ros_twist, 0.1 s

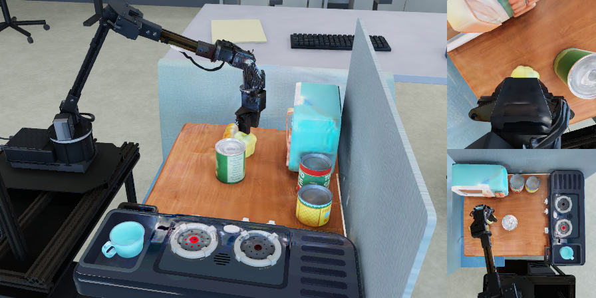R 401 96 82, 3 1 -100, -47 -88 -2, 24. Camera 462 -796 598, -11 83 -55, 99 13 -1

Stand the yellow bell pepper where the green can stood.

twist: {linear: {x: 0.000, y: 0.000, z: 0.000}, angular: {x: -0.01, y: -0.03, z: 0.00}}
gripper: {position: 0.023}
